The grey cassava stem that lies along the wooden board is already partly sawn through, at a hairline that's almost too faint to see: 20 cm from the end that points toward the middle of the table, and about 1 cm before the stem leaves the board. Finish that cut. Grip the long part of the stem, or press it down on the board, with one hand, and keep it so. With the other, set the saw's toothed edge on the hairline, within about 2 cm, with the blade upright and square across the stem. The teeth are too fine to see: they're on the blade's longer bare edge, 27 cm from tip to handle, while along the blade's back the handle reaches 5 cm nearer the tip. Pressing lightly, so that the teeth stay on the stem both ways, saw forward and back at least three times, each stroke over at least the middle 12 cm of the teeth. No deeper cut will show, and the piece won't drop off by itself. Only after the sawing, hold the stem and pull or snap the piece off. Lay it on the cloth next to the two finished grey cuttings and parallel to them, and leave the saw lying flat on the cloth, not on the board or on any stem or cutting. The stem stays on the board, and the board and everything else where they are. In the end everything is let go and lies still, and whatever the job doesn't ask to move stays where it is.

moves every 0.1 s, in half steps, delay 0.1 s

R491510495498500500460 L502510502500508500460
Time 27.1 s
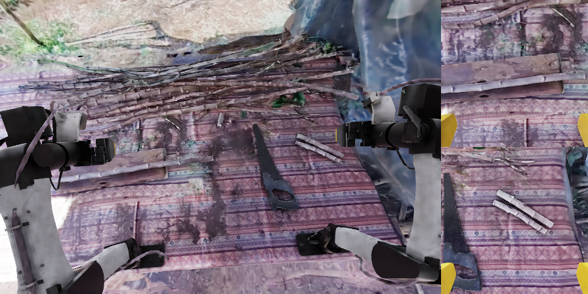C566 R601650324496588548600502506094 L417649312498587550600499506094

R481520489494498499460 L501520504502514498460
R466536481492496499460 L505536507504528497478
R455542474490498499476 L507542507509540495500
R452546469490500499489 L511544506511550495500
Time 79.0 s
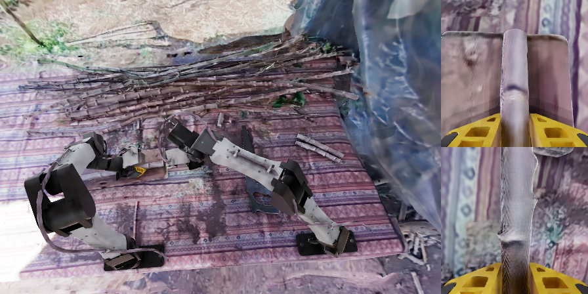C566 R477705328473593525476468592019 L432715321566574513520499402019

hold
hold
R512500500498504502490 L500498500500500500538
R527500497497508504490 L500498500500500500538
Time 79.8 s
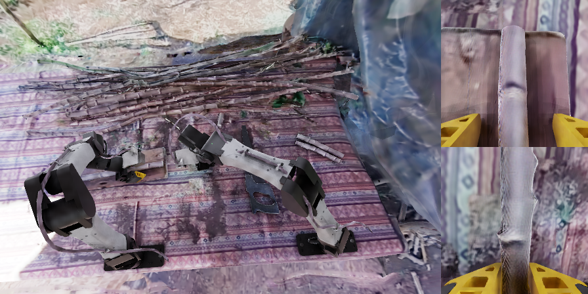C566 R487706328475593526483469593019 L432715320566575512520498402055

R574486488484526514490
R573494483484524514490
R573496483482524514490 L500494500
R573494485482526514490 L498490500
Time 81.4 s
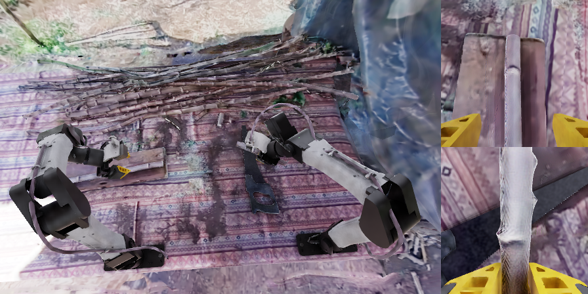C566 R544702330468592523542492590019 L422697319567574509521493402055

R564508490486510514490 L480438497514502504500
R564510488488506513490 L484446498512502504500
R564510486491500509490 L490458497512502504500
R564512488493496507490 L494468497510502501500
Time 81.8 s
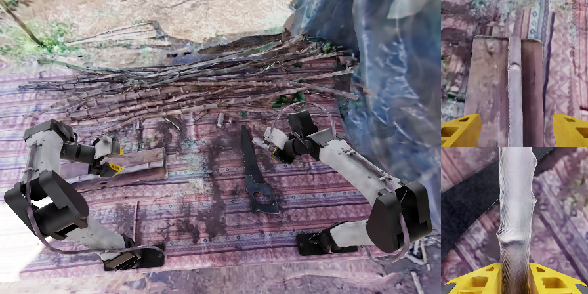C566 R558703331466591523551497586019 L419692319566574510520495402055

R564514488495492507490 L499474496510502501500
R562516488495490507490 L499474496508500501500
R562518488495488507490 L499476496508500501500
R558518490497488508490 L499476496508500501500
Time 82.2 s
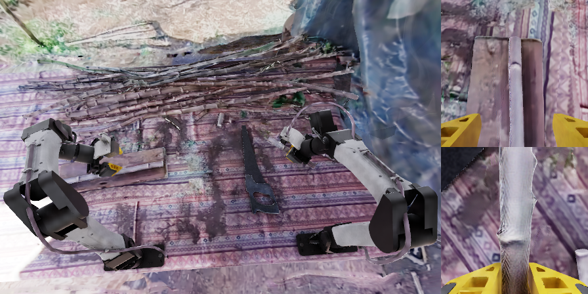C566 R572704332467591523553498585019 L419691319566574509519495402055

R558524490497488508490 L498476498508500501500
R556530487495488507490 L500480500506500501500
R554540485493488507490 L502488500
R548548484493488507490 L502496500
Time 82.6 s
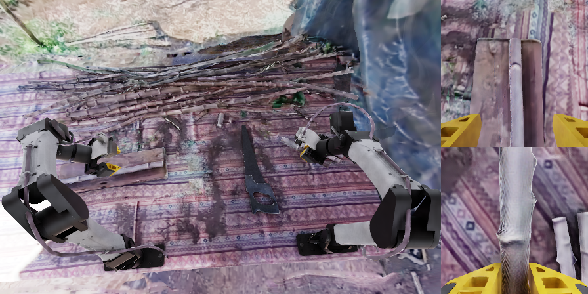C566 R585706332467591525552496585019 L419689319565575512519499402055

R524542483491488509490
R516540486493488509490
R513540490495490509490
R518544488495492509490
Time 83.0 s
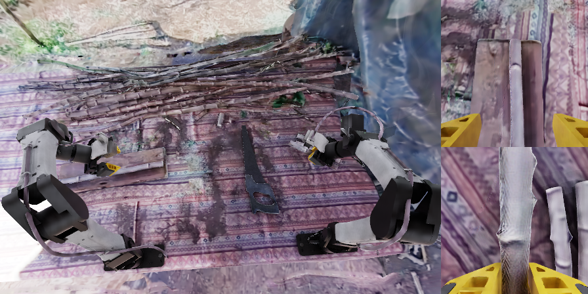C566 R593711331467591523550497586019 L419688319566575512519499402055

R508538487493494509490
R500536488492494511490
R493534491494494511490
R491534489494496511490
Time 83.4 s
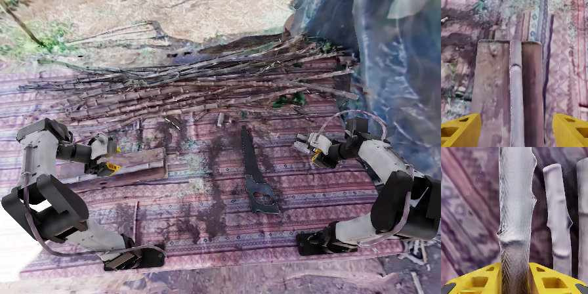C566 R596715331467592523549496587019 L419688319566574512519499402055

R490534487492496511490
R489530489492498511490
R489532490492498511490
R485532490492498511490
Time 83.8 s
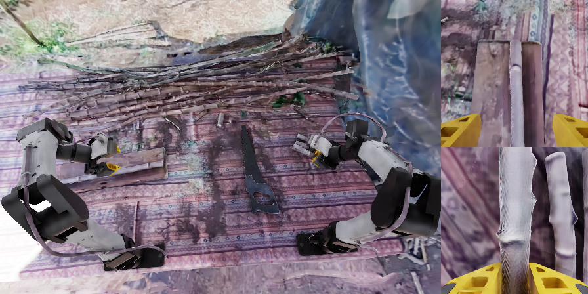C566 R597717331467592523549496587019 L419688319566574512519499402055

R483530488492498511490
R483524488492498511490
R483518490492498511490
R483518490492498511490
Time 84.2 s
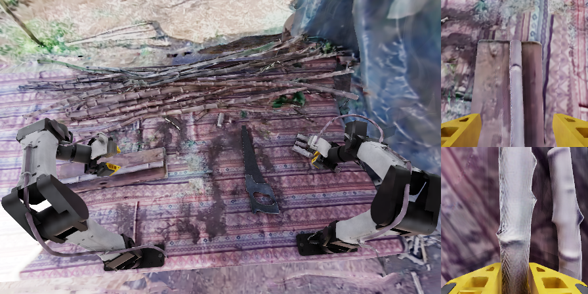C566 R597719331466592522549497587019 L419688319566574512519499402055

R483518490492498511490
R485516490492498511490
R487512492495498507490
R491506495497498506490
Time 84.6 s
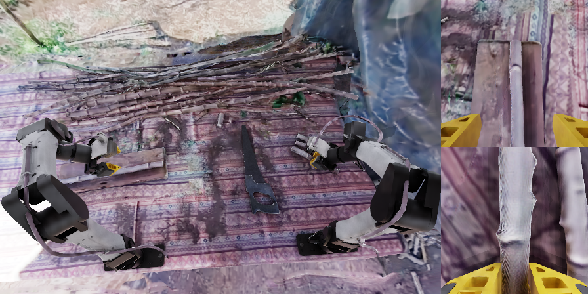C566 R596721330464591520548500588019 L419688319566574512519499402055

R493504495
R493504495
R493504495
R494504497
R494504497
R494502497
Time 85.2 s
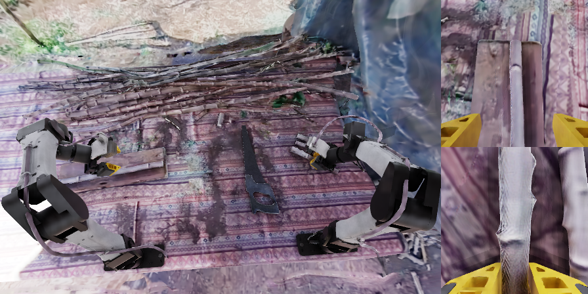C566 R596721330463591520548500588019 L419688319566574512519499402055

R496500497
hold
hold
hold
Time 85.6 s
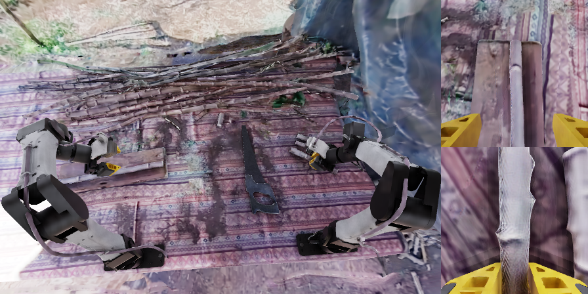C566 R595721330461590519547501588019 L419688319566574512519499402055

hold
R502500500500502498517
R502500500500502498517
R504500501500500498513
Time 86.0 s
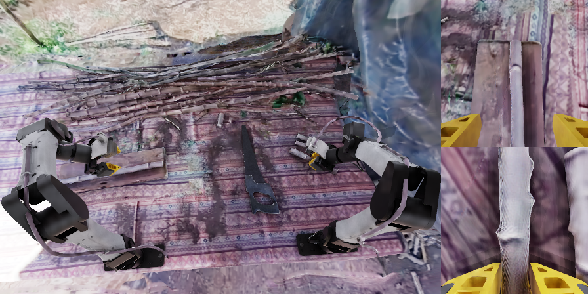C566 R595721329460590519547502588034 L419688319566574512519499402055

R505496505
R505496505
R505496505
R505492505
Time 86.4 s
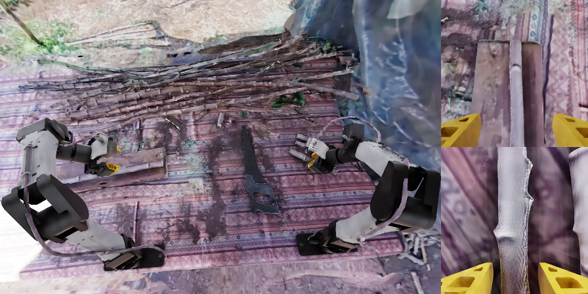C566 R594721329460590519547502588034 L419688319566574512519499402055

R505486505
R507478507
R507470511505500495500
R510458517507500495500
R511446522511502493500
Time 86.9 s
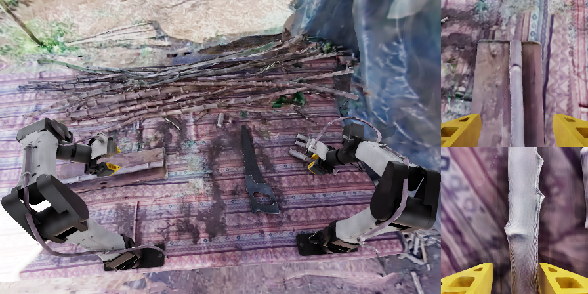C566 R594721327460590515547506588034 L419688319566574512519499402055

R511426524513502494500
R510412519513500494500
R510402515513500494500
R511398510513500494500
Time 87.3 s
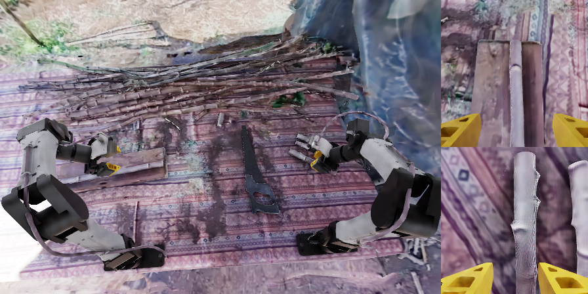C566 R594710326460590515547507588034 L419688319566574512519499402055

R510406499513500494500
R511414495513502494500
R512440502513502494500
R513460510513500494500
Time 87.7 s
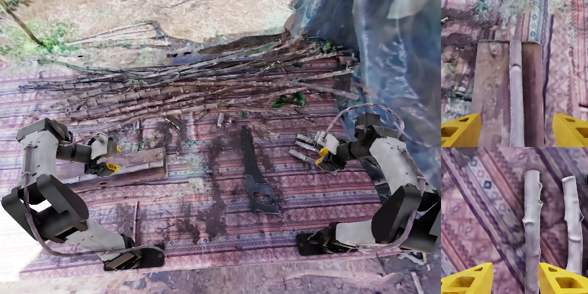C566 R594699324460590516548506588034 L419688319566574512519499402055

R513476512511500495500
R511478511509500495500
R511478511509500495500
R509478511509500495500
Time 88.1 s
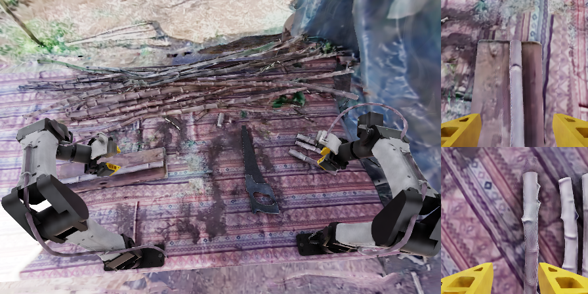C566 R594698324460590516548505588034 L419688319566574512519499402055

R509482509509500495500
R505488505506500497500
R504494503
hold
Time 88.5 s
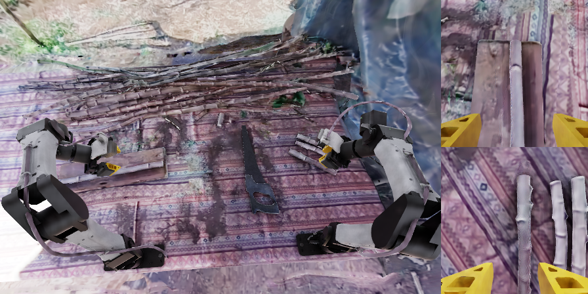C566 R595696325462590520548501588034 L419688319566574512519499402055

hold
hold
hold
hold
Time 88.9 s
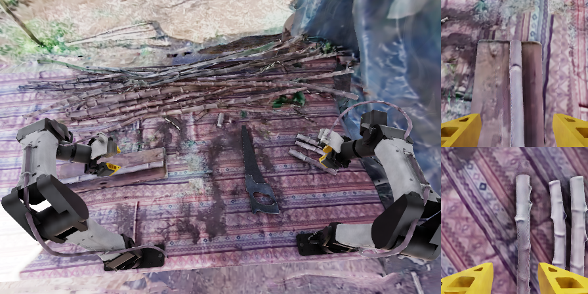C566 R595696325462590520548501588034 L419688319566574512519499402055

hold
hold
hold
hold
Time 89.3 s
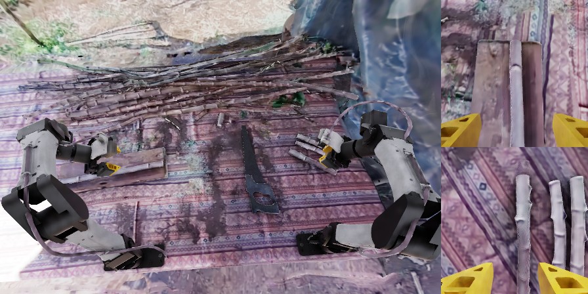C566 R595696325462590520548501588034 L419688319566574512519499402055

hold
hold
hold
hold
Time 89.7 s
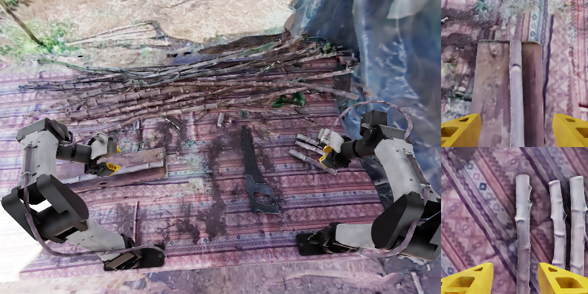C566 R595696325462590520548501588034 L419688319566574512519499402055

done
